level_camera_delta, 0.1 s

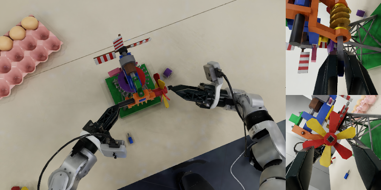R 89 731 223, -97 -23 9, -17 87 47, 49. L -65 715 171, 56 16 81, 7 97 -24, 8. Camera 829, 0 96 28, 100 0 0

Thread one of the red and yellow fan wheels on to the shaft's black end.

R518508490510502482501 L500500500500500500492
